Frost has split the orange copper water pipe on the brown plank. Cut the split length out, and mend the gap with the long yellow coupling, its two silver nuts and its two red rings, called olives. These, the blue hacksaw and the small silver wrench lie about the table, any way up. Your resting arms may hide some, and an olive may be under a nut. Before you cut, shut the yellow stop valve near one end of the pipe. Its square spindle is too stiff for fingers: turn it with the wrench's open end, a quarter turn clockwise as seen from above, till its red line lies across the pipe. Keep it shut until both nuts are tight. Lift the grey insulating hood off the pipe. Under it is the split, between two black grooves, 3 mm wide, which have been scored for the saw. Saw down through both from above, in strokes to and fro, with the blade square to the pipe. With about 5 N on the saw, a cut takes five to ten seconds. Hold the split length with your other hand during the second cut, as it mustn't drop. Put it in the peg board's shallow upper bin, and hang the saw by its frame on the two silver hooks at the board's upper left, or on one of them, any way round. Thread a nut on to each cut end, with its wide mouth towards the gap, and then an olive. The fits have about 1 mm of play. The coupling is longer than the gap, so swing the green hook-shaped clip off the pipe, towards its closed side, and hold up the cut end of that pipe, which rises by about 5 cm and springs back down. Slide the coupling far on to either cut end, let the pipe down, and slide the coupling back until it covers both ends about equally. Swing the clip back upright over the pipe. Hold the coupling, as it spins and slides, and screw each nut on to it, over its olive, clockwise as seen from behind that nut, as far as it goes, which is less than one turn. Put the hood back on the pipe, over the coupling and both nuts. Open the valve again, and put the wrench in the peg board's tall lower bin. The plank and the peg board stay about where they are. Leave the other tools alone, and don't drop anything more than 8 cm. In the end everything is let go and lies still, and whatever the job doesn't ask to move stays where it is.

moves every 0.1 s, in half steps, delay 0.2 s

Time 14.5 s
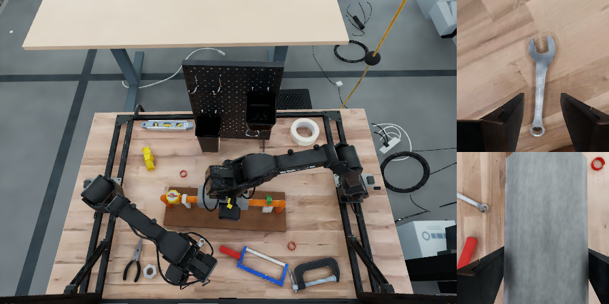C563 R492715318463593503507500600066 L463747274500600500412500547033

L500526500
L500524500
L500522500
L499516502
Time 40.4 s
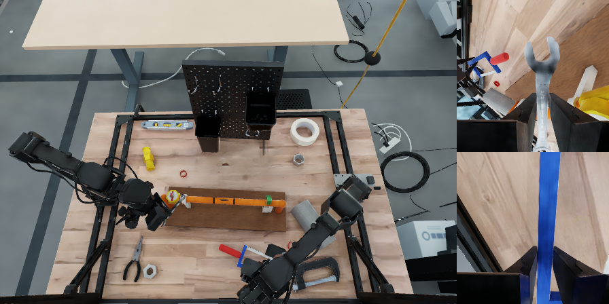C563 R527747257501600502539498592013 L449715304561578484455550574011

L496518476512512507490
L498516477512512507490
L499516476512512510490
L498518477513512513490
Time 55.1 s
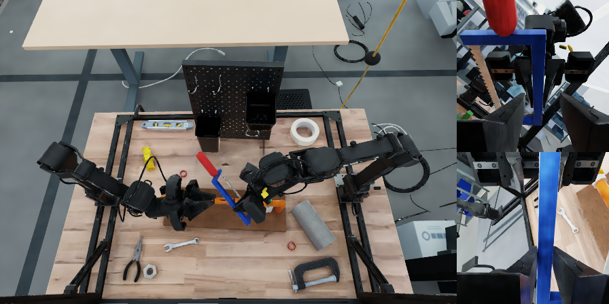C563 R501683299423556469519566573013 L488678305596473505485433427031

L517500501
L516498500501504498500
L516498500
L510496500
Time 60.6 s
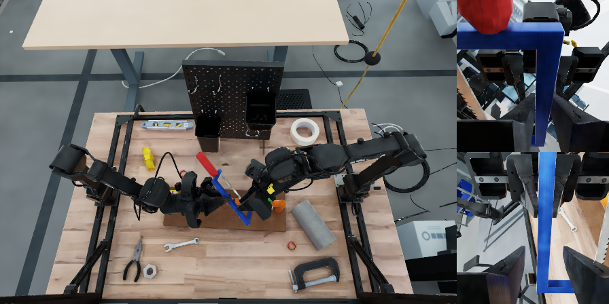C563 R504680300423556469519566573035 L498676306596471502481434427013

R507496504
R507496504
R507498504
R509496502
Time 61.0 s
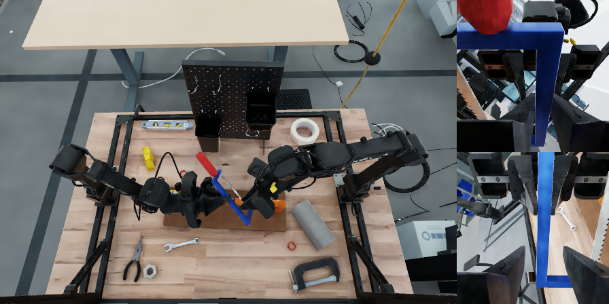C563 R506680301423556469519566573035 L498676306596471502481434427013

R509496502
R507496504
R506496505
R507496504
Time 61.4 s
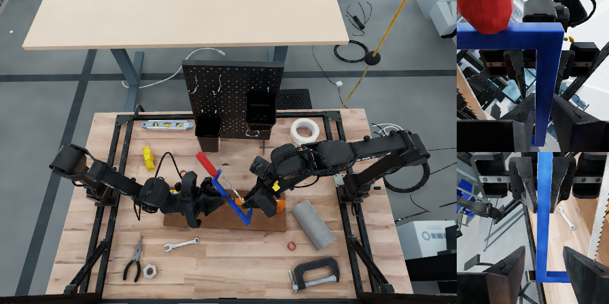C563 R507679301423556469519566572035 L498676306596471502481434427013

R506494502
hold
hold
hold
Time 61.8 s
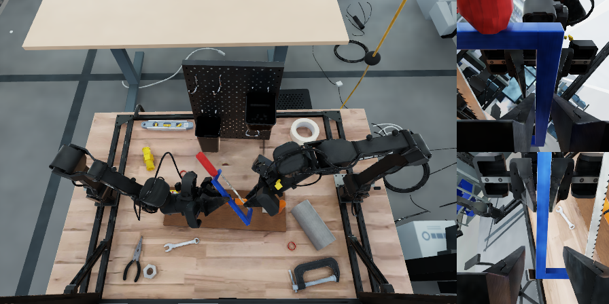C563 R509678302423556469519566572035 L498676306596471502481434427013

hold
R507494504 L503510505493508502490
R516488506 L507520511488518505490
R514504509507498498505 L507524516484522507490
R507520511513496497505 L507524514484520510490
R502532510515496494500 L504520514482520509490
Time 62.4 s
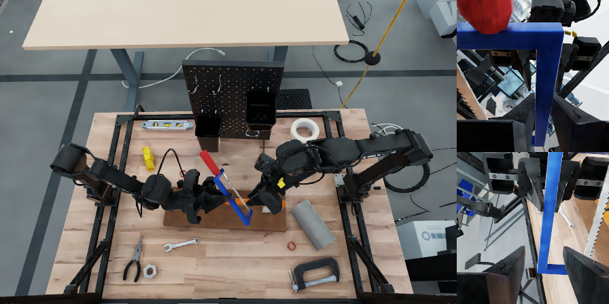C563 R510677303423556469519566573035 L499679307596473497478429433013

R501532511515496494500 L504524514481520510490
R502532510515496494500 L506524515483520512490
R502532510515496494500 L507526514483520512490
R502528510515496494500 L507524514481520513490
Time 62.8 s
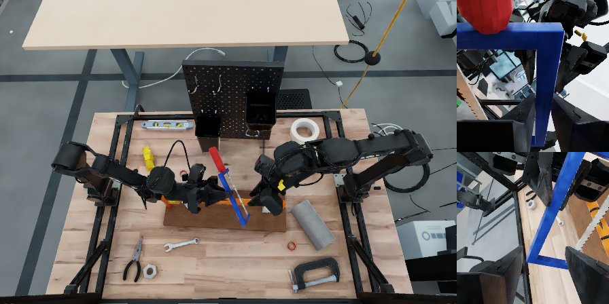C563 R512682304426561472518558580039 L500683310597478487475420446013

R501530511515496494500 L506524515481518513490
R502530510517496496500 L506524515482518516490
R502532510517498496500 L506524515483518514490
R501530511515498494500 L507526514480518515490
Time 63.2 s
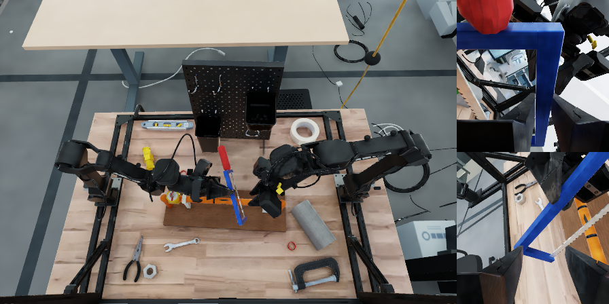C563 R512687306429567476517549586039 L501688313596485477477411461013

R502530510515496494500 L507524514479518516490
R503530513515496494500 L504522514480518518490
R502532510515496494500 L506522515480518518490
R504532511515496494500 L505520512484514513490
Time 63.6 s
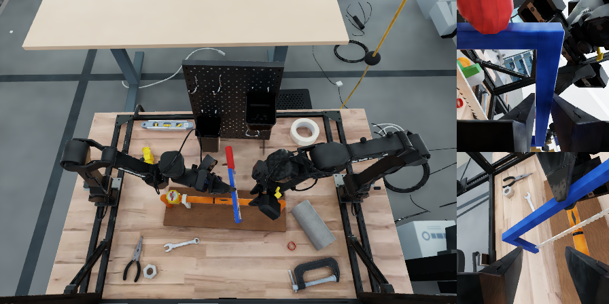C563 R513693308432571482516539591039 L502693316594491468483404477013

R502532510515496494500 L504514508488508511490
R502532510515496494500 L503512505490508510490
R502532510515496494500 L504510508490508510490
R502528510514496496500 L502512507490508510490
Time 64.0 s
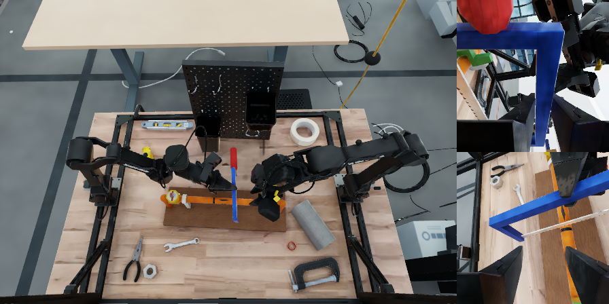C563 R514699310436575487514529595039 L503697319592496461490401488013

R501518506510498498500 L501508506495504506490
R501516506508498496500 L502504504496504505490
R502520507509498495500 L502504504493504505490
R502524510511498496500 L503506505493504505490
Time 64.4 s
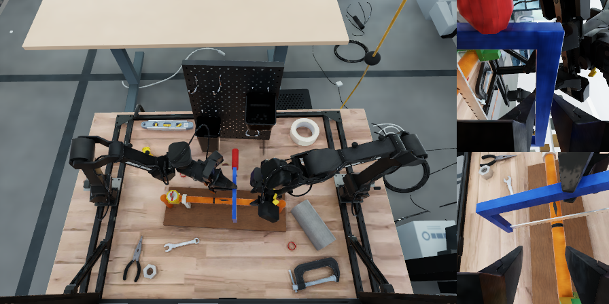C563 R514703312438578491512520597039 L503699320590498457495400494013

R502520507510498498500 L503506505493504505490
R501518506510498498500 L502504504496504505490
R501514506508498496500 L500506500
R502514504507498498500 L502510501
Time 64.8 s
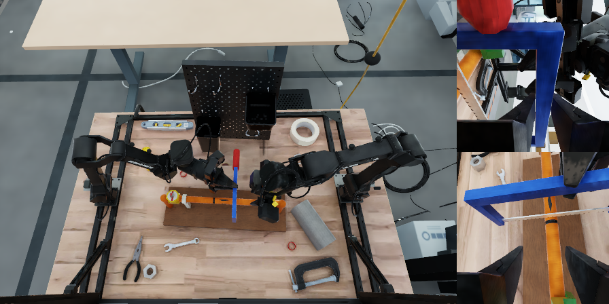C563 R515707313440580495511514598039 L503700321589499455499400498013

R502512504507498498500 L502512501
R502514504507498498500 L500510500
R500510503 L499510502
R500510503504500498500 L500508500
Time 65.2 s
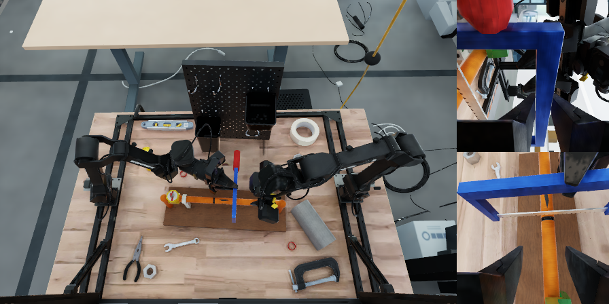C563 R515709314441581498510509599039 L503702321589500454500400499013

R499510504504500498500 L500510500
R500510503 L502506501
R502510504504498498500
R502508504504498498500
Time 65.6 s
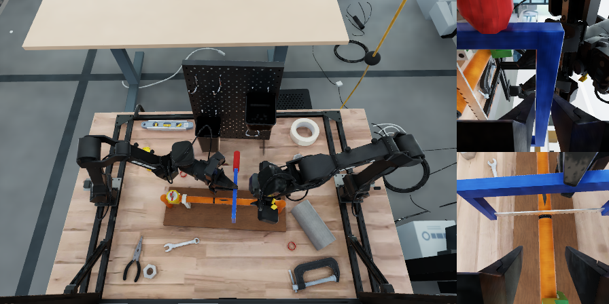C563 R515711315442581500509506599039 L503703321589500454500400499013

R500510503505500497500
R500510503507500498500
R502510504
R502510504504498498500
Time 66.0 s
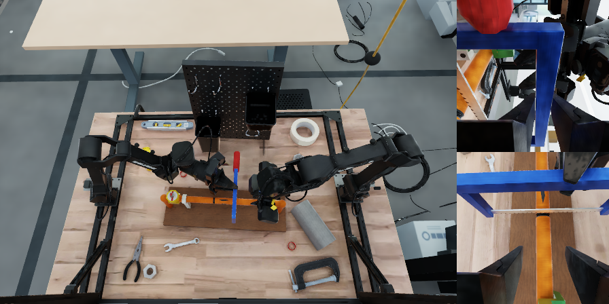C563 R515713315443582502508503600039 L503704321589500454500400499013

R502510504
R502506501
R500504500
hold
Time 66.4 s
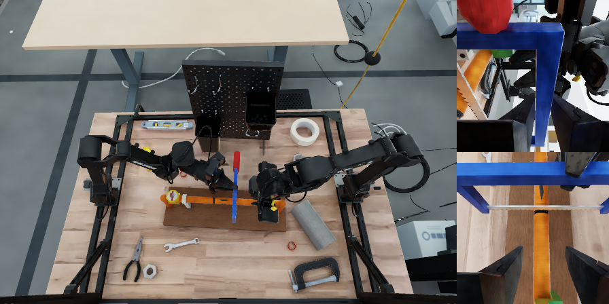C563 R516714316444582503507501600039 L504704321589500454500400499013

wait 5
L496508502498500499490
L492518504
L493520502
L499518502
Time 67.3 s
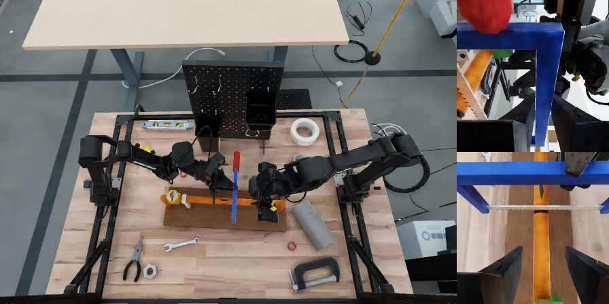C563 R516714316444583503507501600039 L503705321589499454499400499013

L501514511
L501506524
L502504533
L503504531
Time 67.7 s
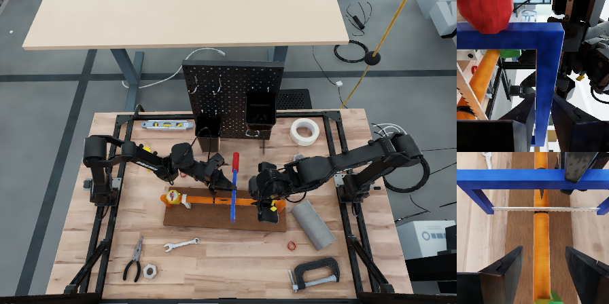C563 R516714316444583503507501600039 L503707322589499454498400500013

L501504530
L501508530
L499506504
L497506482
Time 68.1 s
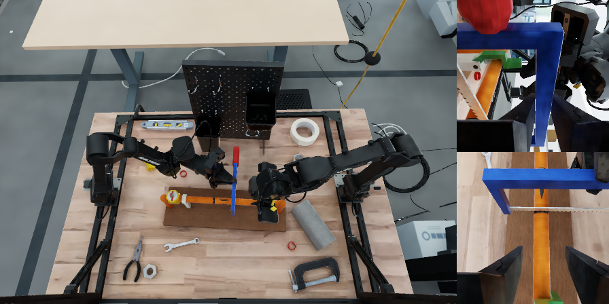C563 R516714316444583503507501600039 L503707328589498454498400500013

L497506469
L497506469
L497508472
L496506473
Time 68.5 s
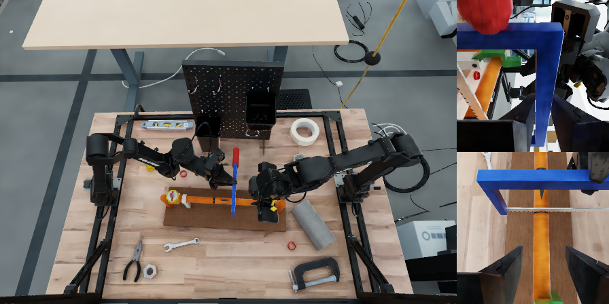C563 R516714316444583503507500600039 L503707326589498455498400500013

L498506496
L500508518
L502510533
L501506530
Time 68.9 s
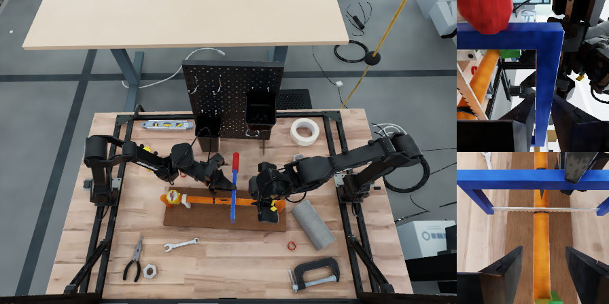C563 R516714316444583503507500600039 L503707322589498454498400500013

L503506531
L501508530
L499508507
L498506483
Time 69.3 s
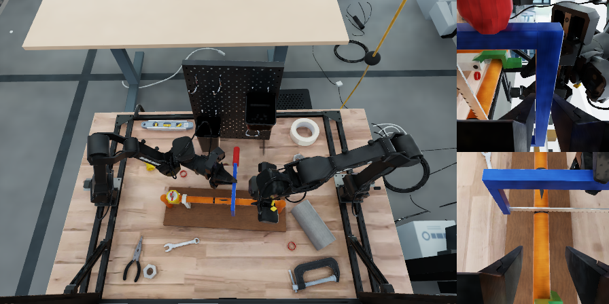C563 R516714316444583503507500600039 L503707328589498454498400500013

L497508469
L497508469
L495508468
L496510471
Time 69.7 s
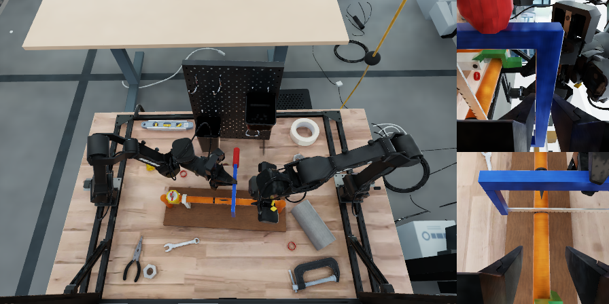C563 R516714316444583503507500600039 L503707326589498455498400500013

L499510494
L500508518
L500506531
L502510533
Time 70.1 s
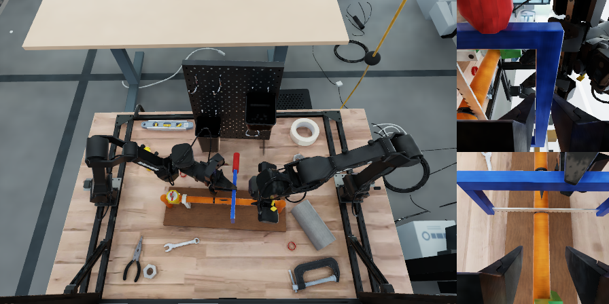C563 R516714316444583503507500600039 L503708322589498454497400500013

L502508533
L501510530
L499508504
L498508483
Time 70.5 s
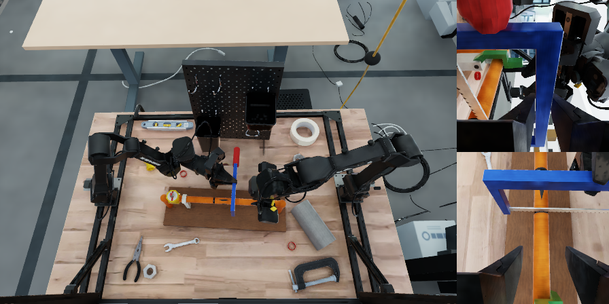C563 R516714316444583503507500600039 L503708328589498454497400500013

L497510469
L497508469
L497508469
L497510472
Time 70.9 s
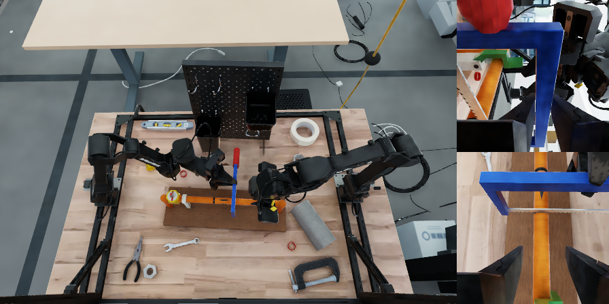C563 R516714316444583503507500600039 L503708326589498455497400500013

L498510496
L499508517
L500510531
L502510533
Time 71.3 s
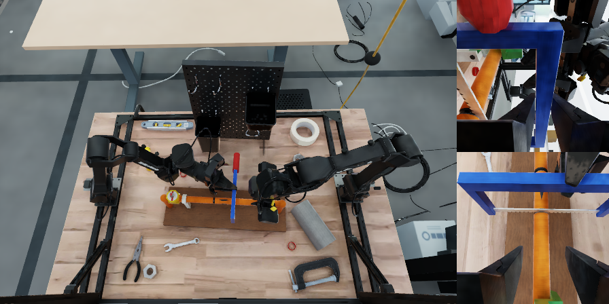C563 R516714316444583503507500600039 L503708322589498454497400500013

L501510530
L501510530
L501510506
L498508483
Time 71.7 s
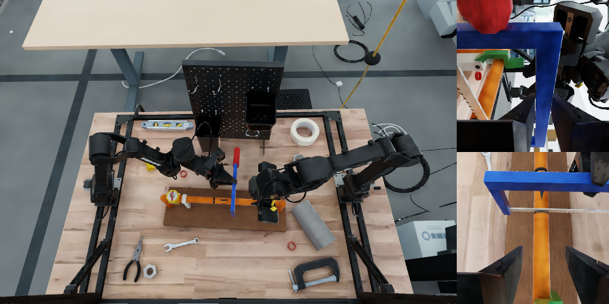C563 R516714316444583503507500600039 L503708328589498454497400500013

L497510469
L497508469
L496510471
L496510471
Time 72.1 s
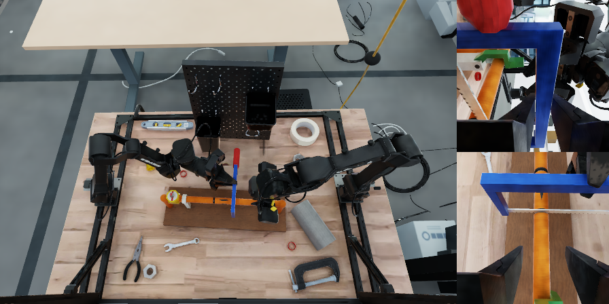C563 R516714316444583503507500600039 L503708326589498455497400500013

L499510494
L499510517
L500510528
L501510530
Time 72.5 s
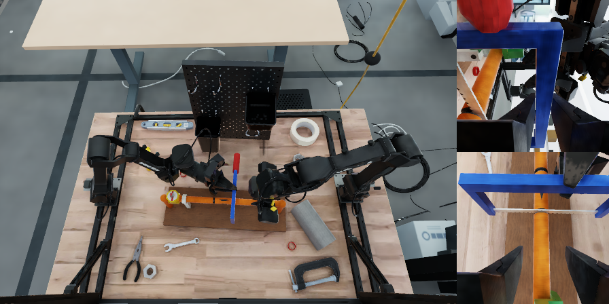C563 R516714316444583503507500600039 L503709322589498454497400500013

L501510527
L501508524
L501510521
L501510506
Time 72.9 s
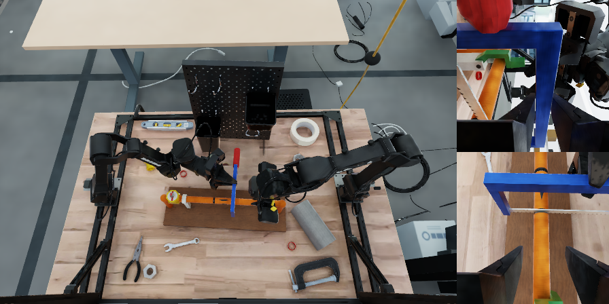C563 R516714316444583503507500600039 L503709328589498454497400500013

L499510492
L499508486
L497510485
L497510485
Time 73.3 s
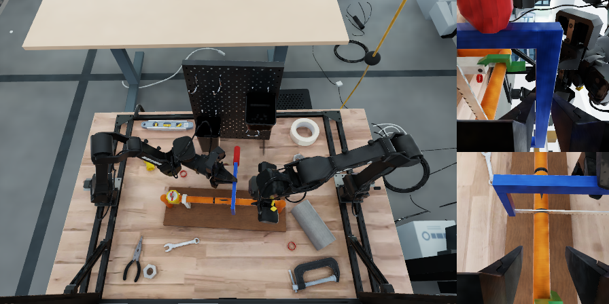C563 R516714316444583503507500600039 L503709329589498455497400500013

L497506487
L498506493
L499504494
L498504493
